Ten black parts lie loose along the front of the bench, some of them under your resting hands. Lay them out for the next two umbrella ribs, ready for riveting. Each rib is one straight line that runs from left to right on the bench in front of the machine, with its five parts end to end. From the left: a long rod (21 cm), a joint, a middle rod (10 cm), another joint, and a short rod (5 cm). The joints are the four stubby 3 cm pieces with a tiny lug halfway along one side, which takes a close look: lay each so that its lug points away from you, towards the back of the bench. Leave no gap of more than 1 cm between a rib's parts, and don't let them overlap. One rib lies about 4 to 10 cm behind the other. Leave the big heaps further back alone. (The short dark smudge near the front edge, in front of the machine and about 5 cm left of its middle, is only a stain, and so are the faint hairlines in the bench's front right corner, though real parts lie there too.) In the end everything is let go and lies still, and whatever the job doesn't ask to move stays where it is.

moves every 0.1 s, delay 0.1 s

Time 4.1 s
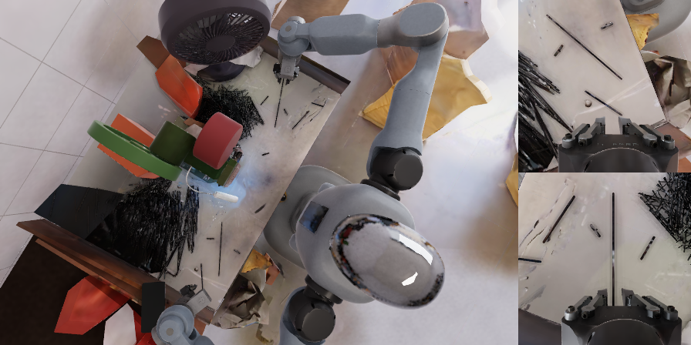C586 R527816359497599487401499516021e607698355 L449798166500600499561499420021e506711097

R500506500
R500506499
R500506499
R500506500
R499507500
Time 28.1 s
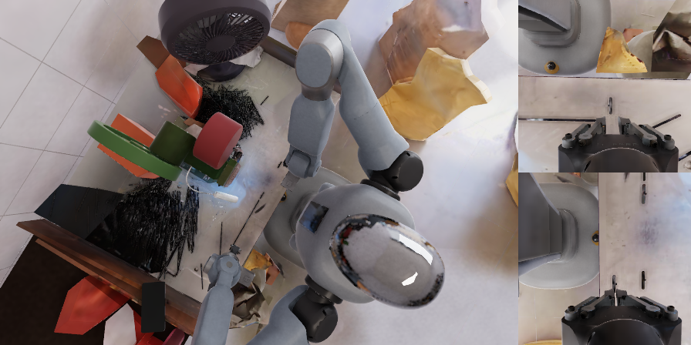C586 R536818276500600500414500550004e537670331 L479818195498600500452499413019e468676134

R500509503 L503511499
R499507501 L502508500
R499505500 L500505501
R499504500 L500504500
R499503499500500501517 L499503501500500500481
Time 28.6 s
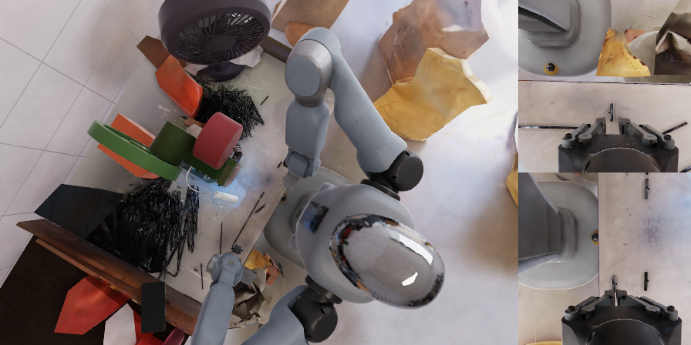C586 R537821276500600500413500550004e532671327 L480822194499600500452500412019e466679135

R499502499500500500517 L499502501499500500481
R500501499499500500514e497498496 L500501500500500500489
R499500500500500500505
hold
hold
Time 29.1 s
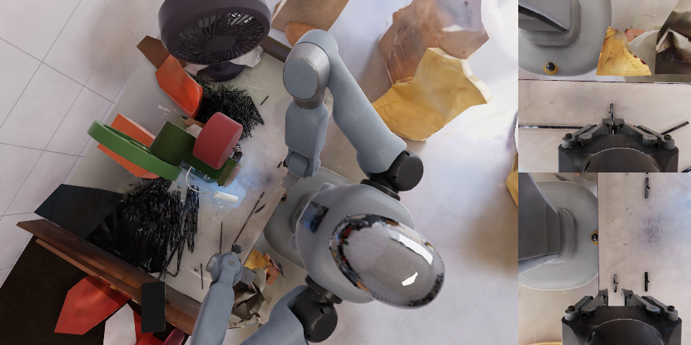C586 R537822276500600500414500550020e531671326 L480823194499600500452500412004e465679136

hold
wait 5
R500494500 L500494500
R500488500 L500487500
R504484507499504500500 L503483508500495500498
R507484514499509500500 L507483514500489500498
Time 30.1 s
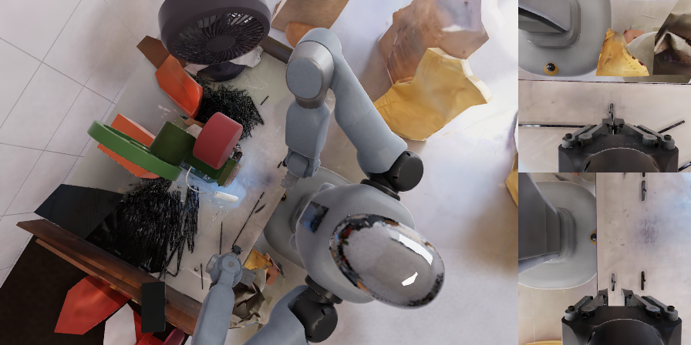C586 R536819277500600501414500551020e534668326 L480820194499600500454499411004e466678135

R511488529500517500500 L512486525500482500498
R515491538500522500500e541479515 L517489532500476501498
R520494548500528500500e550480517 L524494538500471500498
R522496555500532500500 L530496542501467499498e474525537
R524498556500534499500 L531498543501465500498e474533540
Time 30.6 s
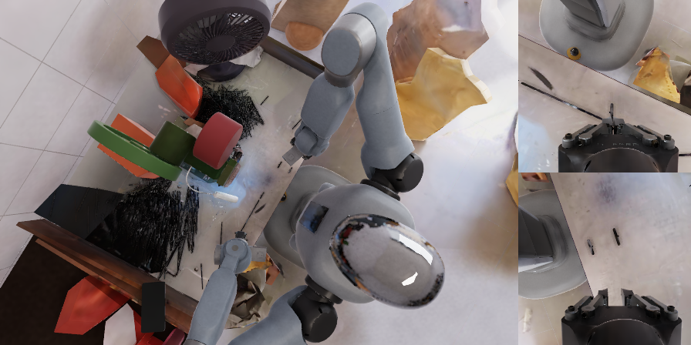C586 R543814295500600500438500579020e555658334 L488814209499600499497499400004e460680146

R522499557500533500500 L533499543500465500498
R523500556500533501500 L535500543501466499498
R525501556500533500500 L527501544499461503498e516442634
R525502553500531500500 L526503545498455505498e524458628
R523503551501530501500e541502502 L528506547497450506498e523482614
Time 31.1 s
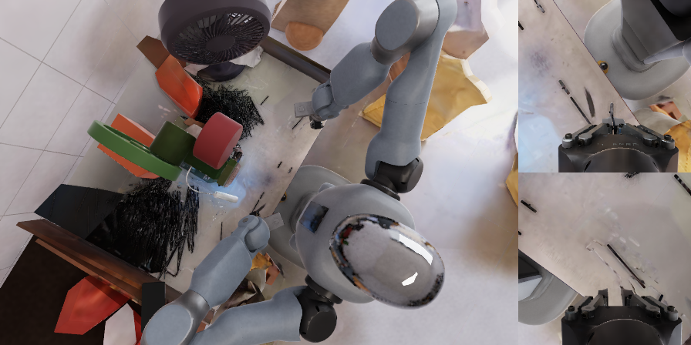C586 R555814323501600499493501600020e582654340 L505814226506600500546498411004e454677178

R520503541501525500500e532504502 L526507544497453507498e522495599
R516503532501519500500 L525508539496456507498e522502586
R510502521500512500500 L520507528496466506498e521502568
R507502512500507500500 L514505520497476505498e517502549
R503501505500503500500 L507502512499489503498e510501524
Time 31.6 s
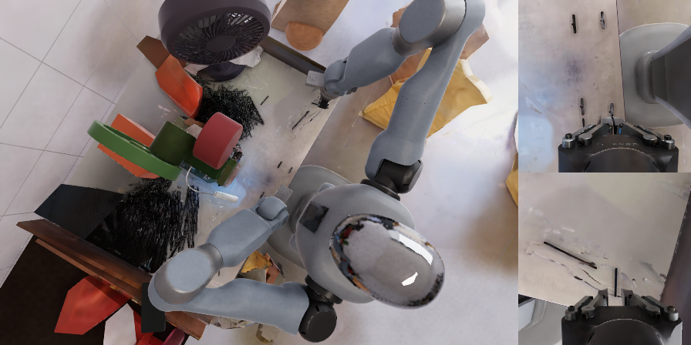C586 R563815339501600500527500596020e594655340 L515816240502600499584498446004e460673207

R502501501 L502500506
L500500503
L501500503
L501500503
L501500502
L501500502
L501500502
L501500502
L501500502
L501499502
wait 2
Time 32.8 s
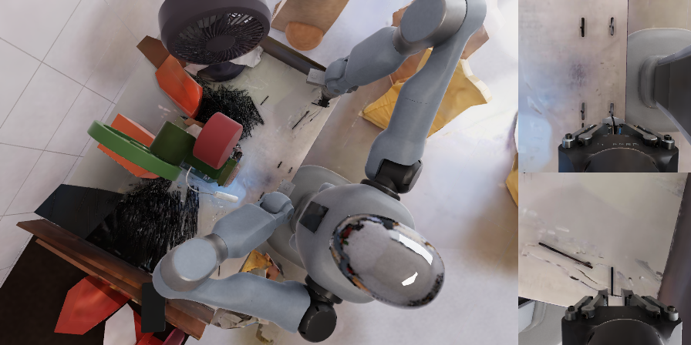C586 R564815340501600500529500596020e595655340 L516816242500600499587499451004e462674213

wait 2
R500505499 L499504500
R499510499 L498508499
R499513498 L498512497
R499513499 L499512497
R500511499 L499510498
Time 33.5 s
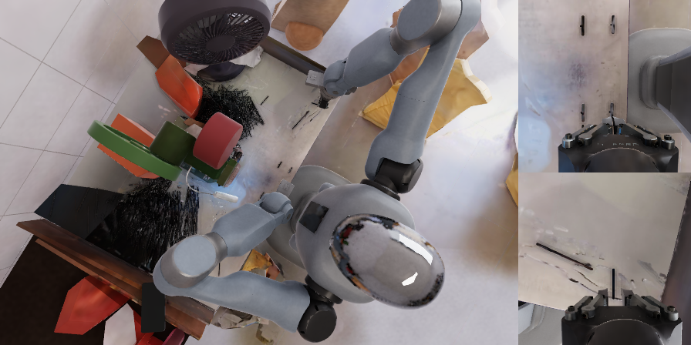C586 R563819340500600500529500596020e595659343 L516819242500600499587500450004e462676214

R500509500 L499507499
R500506500 L499505499
R500504500 L500504499
R500502500500501500481 L500503499500500500518
R500502500500501500481 L500502499500500500518
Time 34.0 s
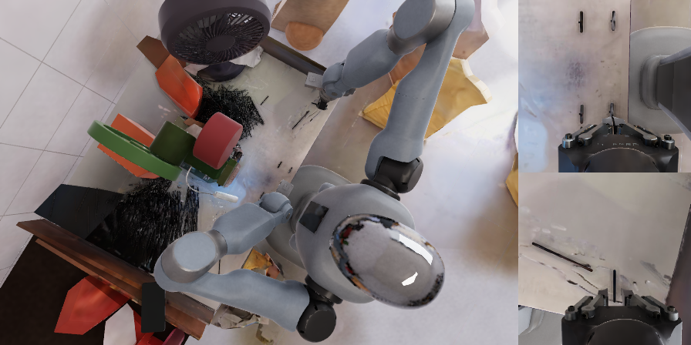C586 R563822340500600500529500596016e594662345 L516822242500600499587500450005e461679215

R500502500500500500488 L499501499500500500514
hold
hold
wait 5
R501494500 L501494499
R501487500 L501487499
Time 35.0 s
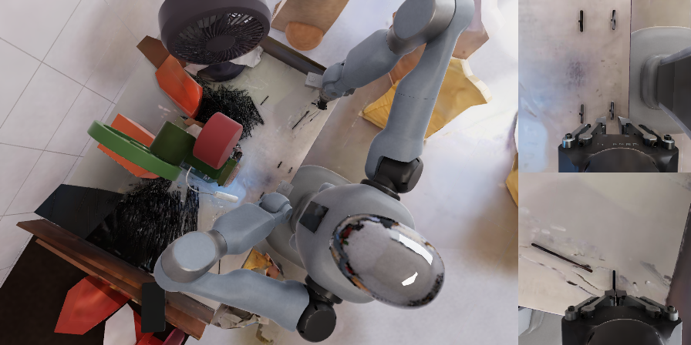C586 R563822340500600500530500595003e594662345 L515822241500600499587500451019e461678214

R496483492500494500499 L493483494500499500500
R492483484500489500499 L486484488500497500500
R485486469500480500499 L473488475500493500500
R480489460500472500499 L465491466500491500500e500471456
R477494447499466499499 L456494457499488500500e505468449
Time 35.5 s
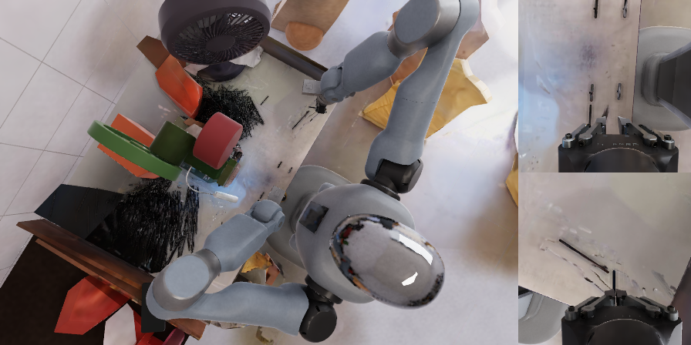C586 R558815333499600501508499600003e590656341 L508816235501600500590499457019e460670200

R476497442499462499499 L449495453499486501500
R477499437499460499499 L447497450500485501500
R480500436499460499499 L449498451500485500500e514478448
R484503438499462499499 L451500454499486500500e516480463
R486505441499464499498 L448502458499487502500
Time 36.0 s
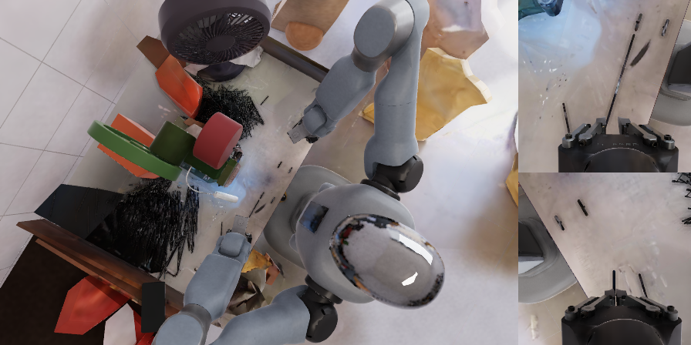C586 R546814305499600501444498583003e567657338 L483814211502600499598498479019e463659173

R490505451499470499499e438508475 L458503466500489501500
R492505461499476499499e447505472 L465502473500491501500
R495504476500485499499 L476501483500494501500e505495496
R497502485500491500498 L485501490500496501500e503495503
R499501494500496500498 L493500495
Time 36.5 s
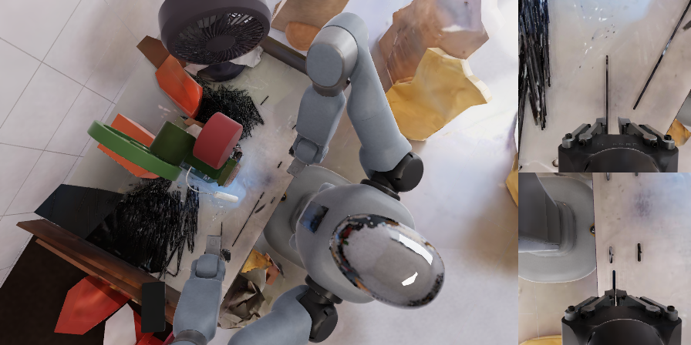C586 R541816286500600500415500552003e543661329 L467816196501600499600499495019e467656162

R500501497 L497499498
hold
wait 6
R501504501 L500505500
R502508501 L500510500
R502510502 L499513501
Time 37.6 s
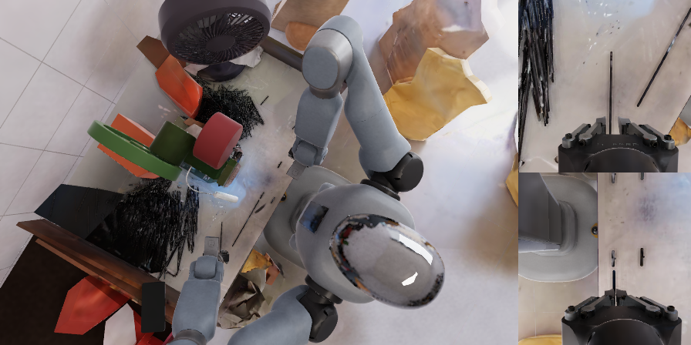C586 R541817285500600500413500550003e540662328 L466817195501600499600499496019e467656163

R502511502 L499514502
R501509501 L499511501
R500507501 L499508501
R500505501 L498506502
R500504501 L499505501
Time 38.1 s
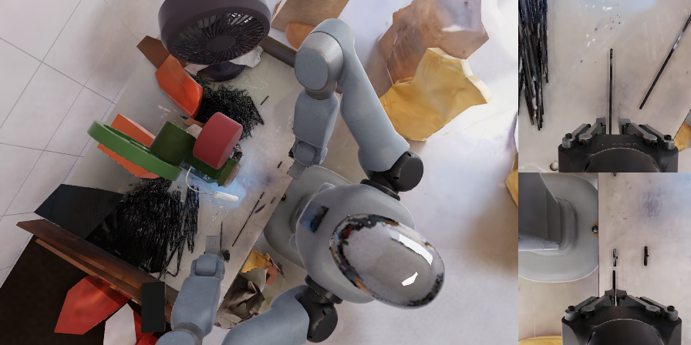C586 R541821285500600500413500550003e538667329 L466822195501600499600499496019e463660165

R500502500500500500518 L499503501501500500481
R499501500500500500518 L499502501501500500481
R499500500500500500514 L499502500500500500489e499501504
R500500500500500500505 Le499500505
hold
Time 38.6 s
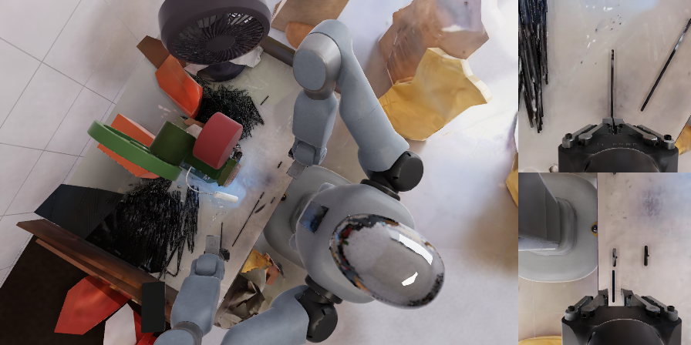C586 R541822285500600500413500550019e537668329 L466823196501600499600499495003e463661165

hold
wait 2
R500493500 L500494500
R500487500 L500487499
R501484510500502500500 L508483505500504500499
R502484520500503501500 L518484511500507500499
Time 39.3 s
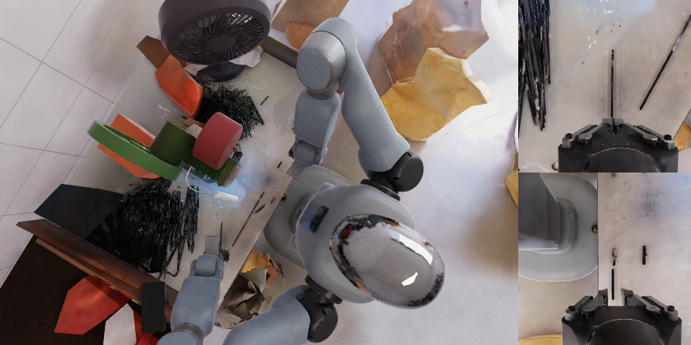C586 R542819286501600500413500550020e540664329 L466820196501600499600499495003e464658166

R503487538500506501500 L536487521500513500499
R506490550500508500500 L547490528500517500499
R505495562501510500500 L559495532500520499499
R504498566501511501500 L562499534500522499499
R503501558501510501500 L555503528500519498499
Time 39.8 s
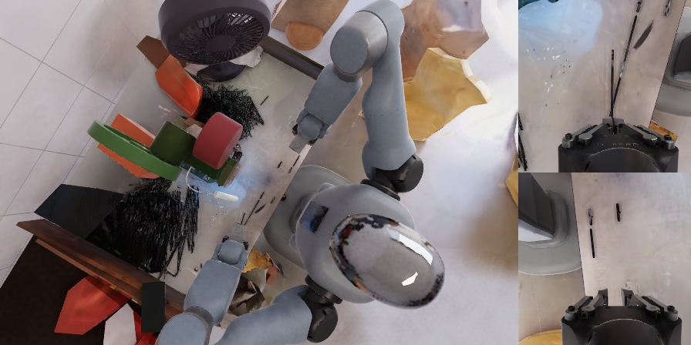C586 R545814307501600499420501560020e557653332 L485814209499600499595501469003e465656177

R502502548501508501500 L544506522500515499499
R501502531501504500500e516502507 L527505514500510500499e497512533
R501502520501503500500e512503506 L519503509500507499499
R499501508 L507501505
R499500503 L502501502
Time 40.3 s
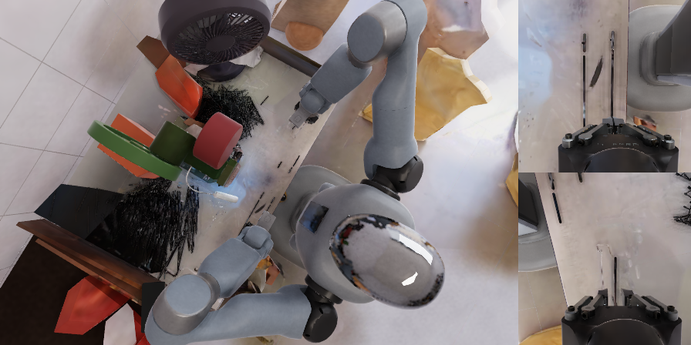C586 R546815325500600500426500567020e566653335 L501816217500600499587499450003e463661195

hold
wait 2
R499504500 L500504501
R499509500 L499508500
R500513499 L499511499
R500514499 L499512499
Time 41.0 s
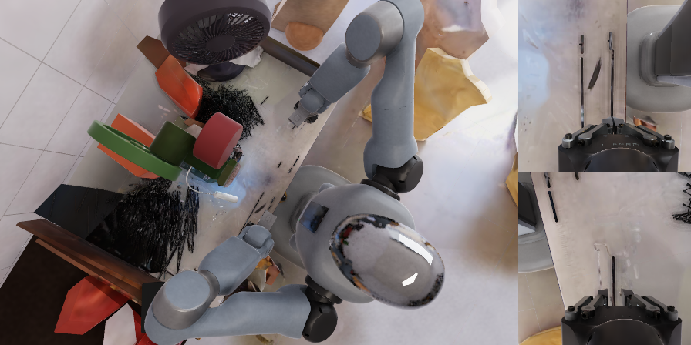C586 R545818325500600500426500567020e565655336 L502818217500600499586499450003e462664196

R501511500 L499509499
R500508500 L499507500
R500506500 L499505500
R500504500 L499504500
R500503501500500500481 L499502500500500500518
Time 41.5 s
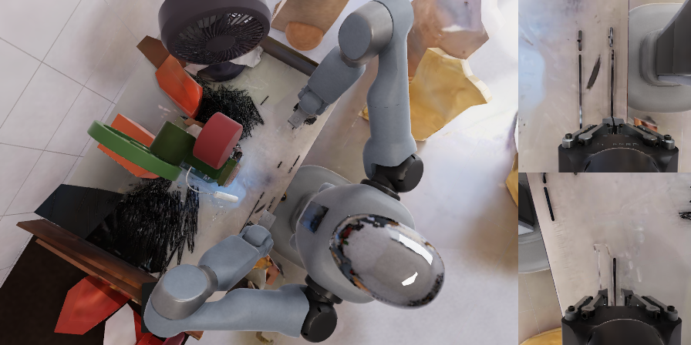C586 R545822325500600500426500567020e563659339 L502822217500600499586499450003e460668198

R500502501500500500481 L499501501500500500518e497503496
R500502500500500500488 L500500500500500500515e498503496
L501500501500499500505
hold
hold
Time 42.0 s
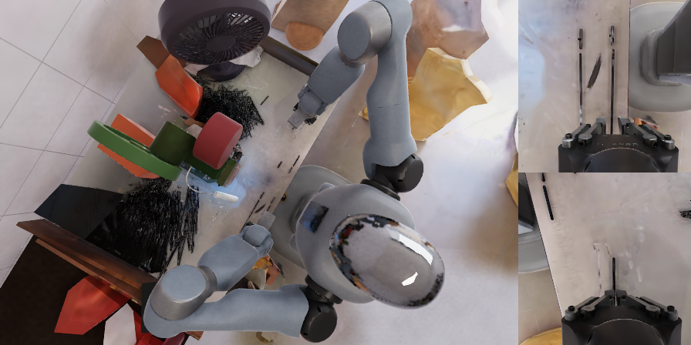C586 R545822325500600500426500567003e563659339 L501822217500600499587499450019e460668197

hold
hold
R500494500 L500494501
R500487500 L500487500
R496483493500499500498 L494483495501498500500
R493483485 L488484489501496500500
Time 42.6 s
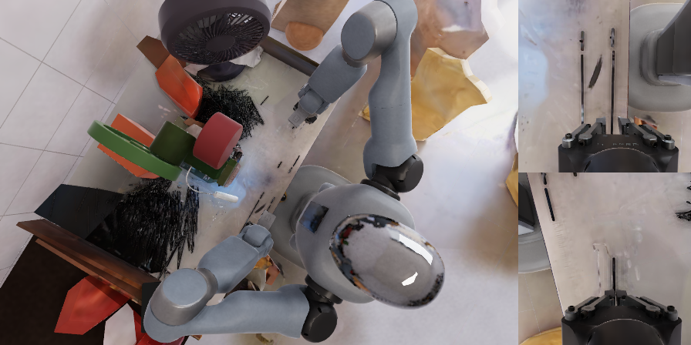C586 R545819325500600500426500567003e564657337 L501819217500600499587499451019e461665194

R487487471500497500498 L476488478500492500500
R483490462500495500498 L469491471500490500500e513476464
R479494452499494500498e482505497 L459494464500487500500e514478459
R477497447499494500498e474509495 L453496460500486500500
R475499444499494500498 L449498459500484501500
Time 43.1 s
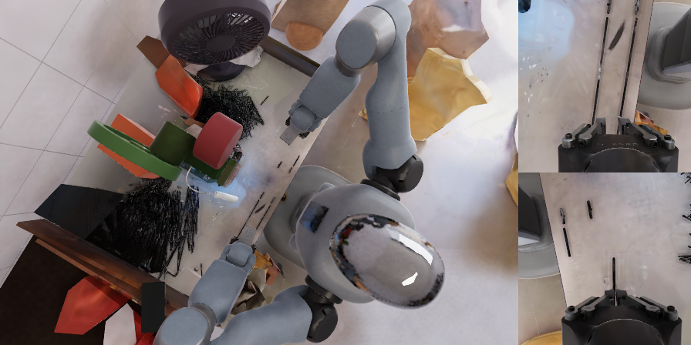C586 R536814308500600501423499563003e558655333 L487815203502600499594498465019e466655176

R476499445499493500498 L449498459499484501500
R476501445499493500498 L449499459500485501500e511498456
R475502445500494500498e452510471 L448500459500485502500e510503455
R475504449500494500498e455511469 L451502460500485501500
R475505453500494500498 L453502463500486501500
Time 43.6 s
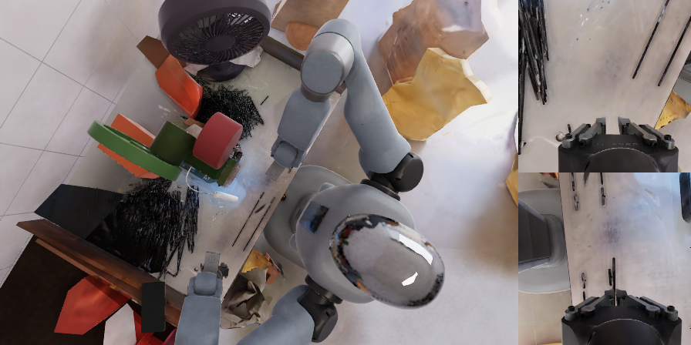C586 R524814281500600500417500556003e538660324 L464815182502600499600498491019e472652156

R480505462500496500498 L460503469500489501500
R483505468500496500498 L468502475500491501500e502508481
R489504480 L480501483500494501500e502506484
R492502488e494509499 L487501489500496501500
R497501496e499506504 L494500496
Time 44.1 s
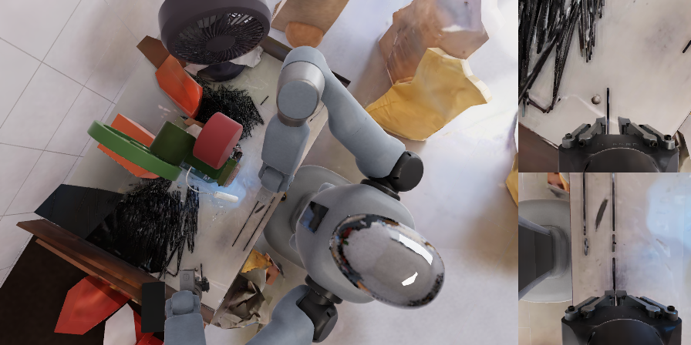C586 R516816265500600501413500550003e525665314 L449816170501600499600500507019e473655148

R499501497 L498500498
hold
hold
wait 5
R501504501 L500505500
R501508502 L500510500
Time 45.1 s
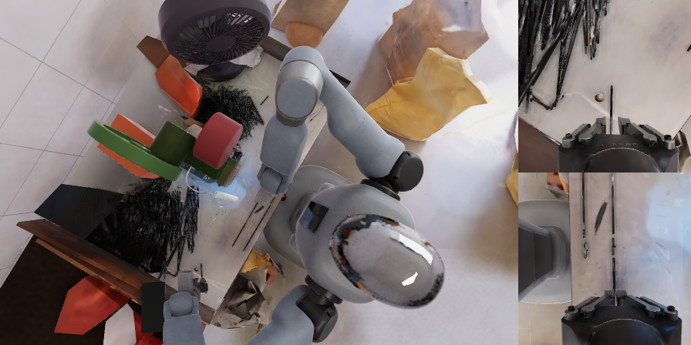C586 R515816264500600500414500550003e524667315 L448816169501600500600499508019e473656148

R502510502 L500513500
R501511502 L499513500
R501509501e498511506 L499511500
R500507501e499510507 L499508501
R500504500 L499505501
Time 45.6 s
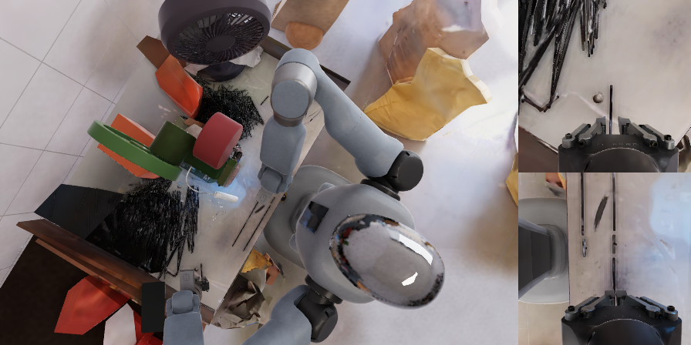C586 R516821265500600501413500550003e523671315 L448821168501600500600499508019e470660147

R499503500 L499504501
R499502500500500501518 L499503501500501500481
R500501501500500501518 L499503501500501500481
R501500501499499500514 L500502501500500500489
R502500500499499499505 L500501500
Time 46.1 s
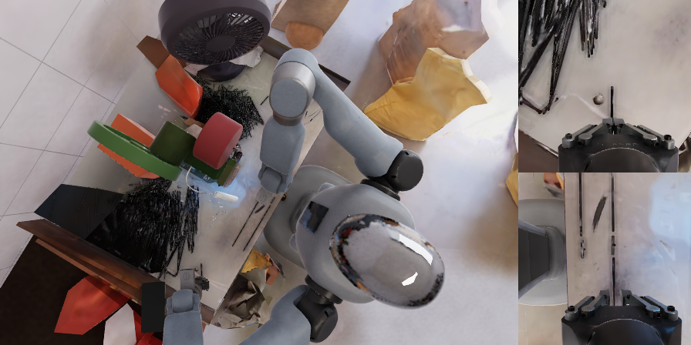C586 R515822265500600500413499550017e522673316 L448823169501600499600499507003e469661147

hold
hold
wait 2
R499491501 L500495500
R499482501 L500488500
R501477505500501501500 L506483508500502500498
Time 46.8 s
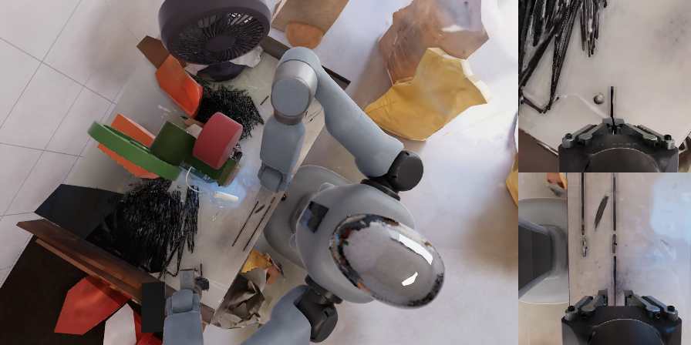C586 R516820265501600500413500550020e524671317 L448822169501600500600499508003e469660147

R504477510 L512482515500503500498
R506482519500501500500 L525486527500505499498
R506487527500502500500e522477505 L532490536500507500498
R508492535500503500500e523478505 L541494546501509500498e498500505
R507495539501503500500 L547497550501510499498e492505510
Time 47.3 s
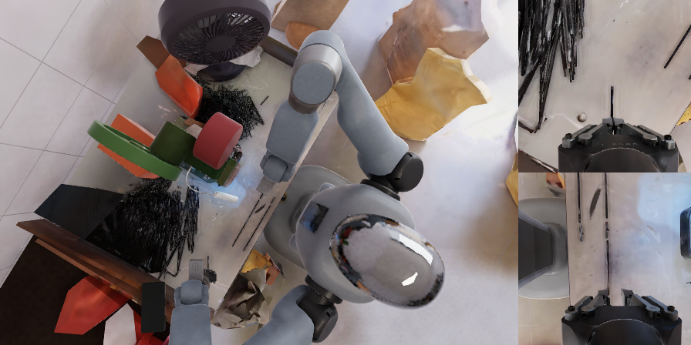C586 R517811274500600499414500552020e534660321 L457815180500600499600500500003e472655151

R507497541501503500500 L551499553501510498498
R505498541500503500500 L550499551500511499498
R503499543500504500500e520487505 L549499551500511499498
R500499545500504500500e517488501 L550500551500511499498e484506558
R497499548501503500500 L549501551501511499498e488505569
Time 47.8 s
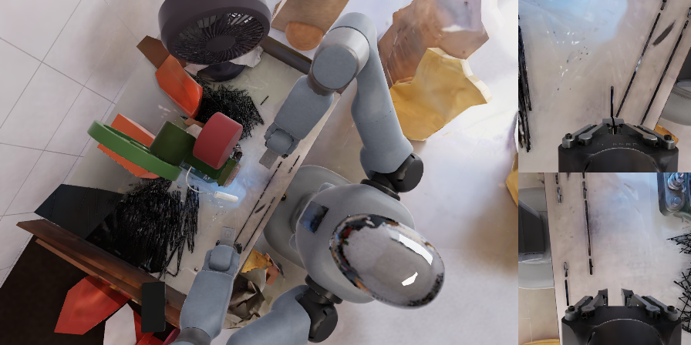C586 R520810294500600500417501556020e546654326 L479814207500600500599500484003e465659165

R495500549501504501500 L549501550501512499498
R492501549500504501500 L548501549500511499498
R491502550500504500500 L547502550500511499498e502514567
R488505553501503501500 L545503552501511500498e506517564
R487507553501503501500 L544503553501511500498
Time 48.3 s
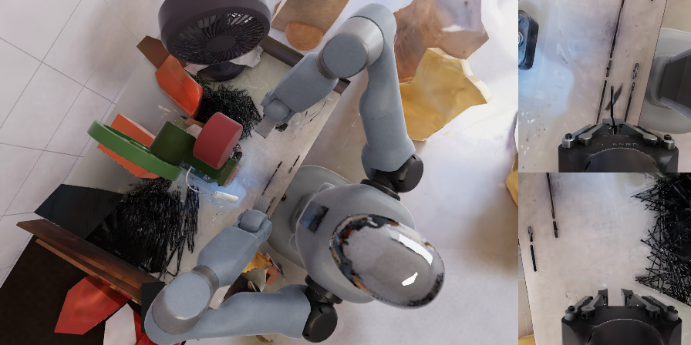C586 R517810318500600500420501560020e553653329 L503814232501600500594499467003e463664198

R488508551500504500500 L543504550501510500498
R487508550500503500500 L539504549501509500498e509526545
R489508542501503501500 L533504539501508500498e502529531
R491507534e503514512 L528503533501506500498
R495505520e503511509 L518502521501503500498
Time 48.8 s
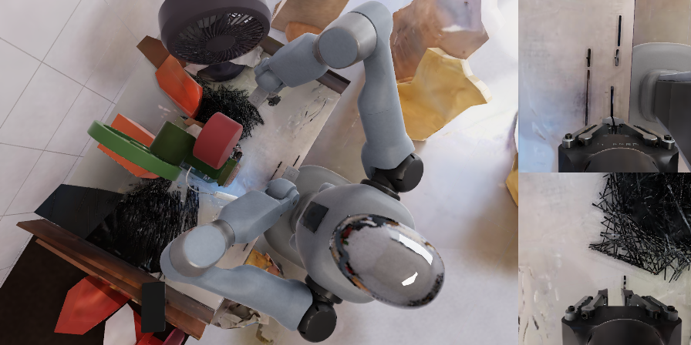C586 R512814341500600500423500563020e553658334 L522816254501600501588499452003e466675221

R495503513 L513501514501502499498
R497502504 L505501505
R499501501 L503500503
hold
hold
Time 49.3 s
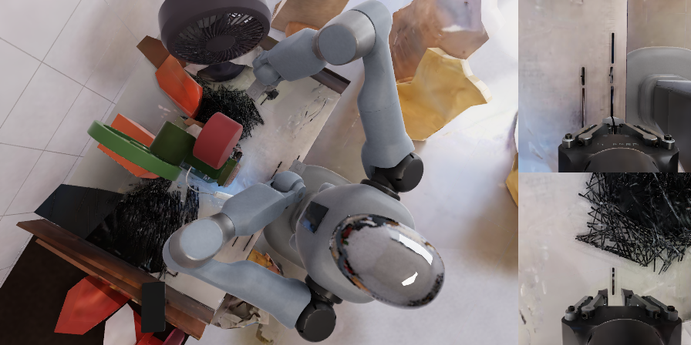C586 R510815346500600501423499564020e553661336 L526816259502600501587499450003e464682223

hold
R500505499 L500504501
R500510499 L500508500
R500513500 L500511498
R500514500 L500511498
R500511500 L500509499
R500508500 L500507499
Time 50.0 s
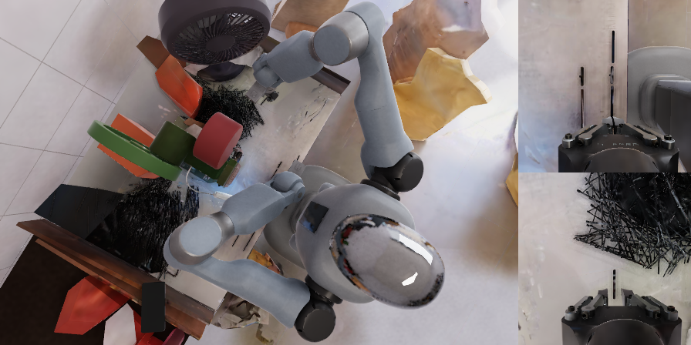C586 R510820345500600500423500564020e552665337 L526820259502600501587499450003e463686224

R499505500 L500505499
R499504500 L500504499
R499503500500501500481 L500503500500500500518
R499503500500501500481 L500502500500500500518
R500501500500500500488 L500501500500500500514
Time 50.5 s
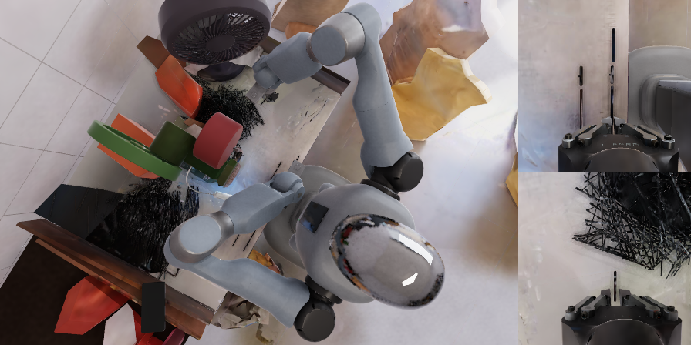C586 R510822345500600500423500564008e551666338 L526822259502600501587499450010e463688224

R500501501
hold
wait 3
R501491500 L500493500
R501481500 L500485500
R501475495 L494480493
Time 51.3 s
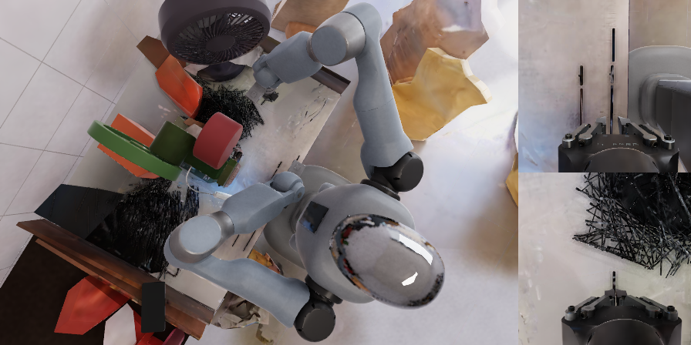C586 R510820345500600500423500564003e551665337 L525821259501600501587499450019e463686223

R504476489500499500499 L488480485e499470481
R509482477500498500499 L477482472e497464469
R511486471500497500499 L467483463
R514491461499497499499 L460487451
R514494458500496499499e510492499 L458489446498500500500e498465439
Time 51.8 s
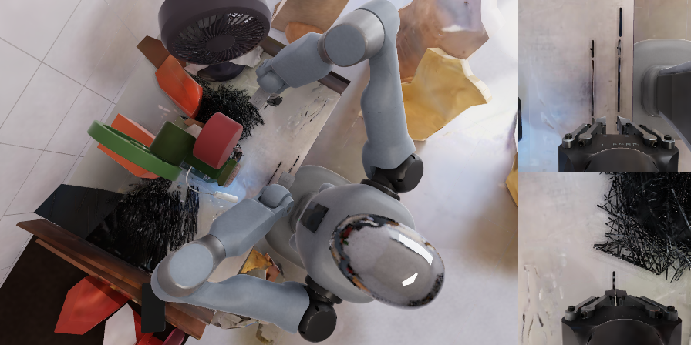C586 R513811337500600501422499562003e556657334 L514812248501600502586500450019e461673207

R516496455499496500499e509495500 L457491442e507462440
R516498454498496500499 L454491445
R517498455499496499499 L456493444
R516499455500496500499 L457494446e521472446
R517502455500496500499 L456495446499498501500e527470459
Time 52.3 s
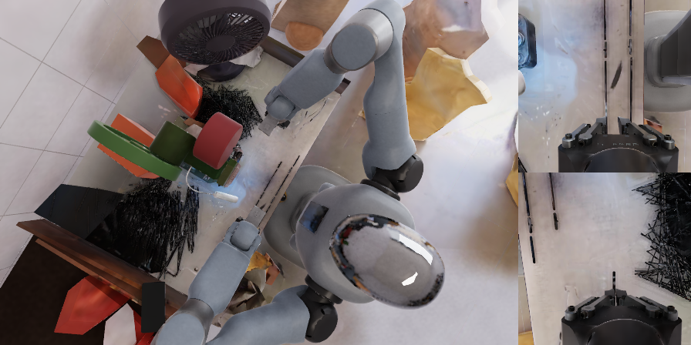C586 R520810316500600501418499557003e557654332 L491808220502600501586499449019e463659174

R518506455499495499499 L453496446
R518509457499495499499 L455497450
R517511460499496499499e470506487 L456497453
R515510467499497499499e469505484 L463497462
R512509475500497499499 L470498469
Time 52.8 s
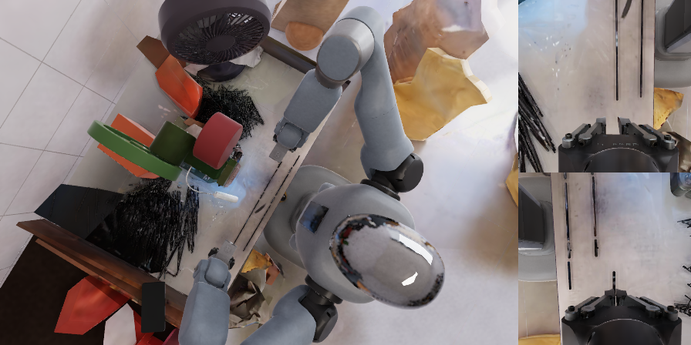C586 R527814296499600500415499552003e548657330 L470807194501600500586499449019e475649157

R508506483 L481499481
R506504488 L488499488
R503501495 L495499496e502502492
R502500498e496498496 L498499499e500503493
Re497498496
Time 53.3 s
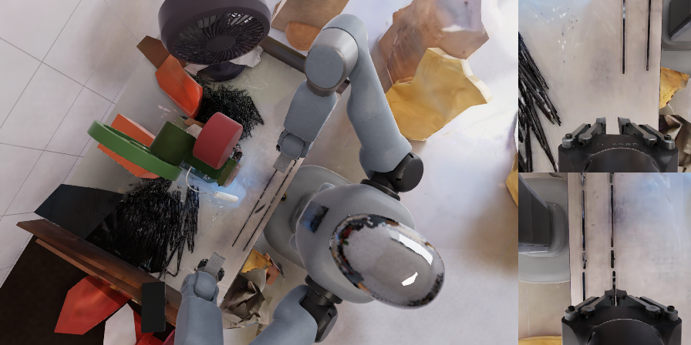C586 R530816290500600500414500550003e542659327 L463807186501600499587499450019e478648152

hold
hold
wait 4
R501504500
R501508501
R502511501
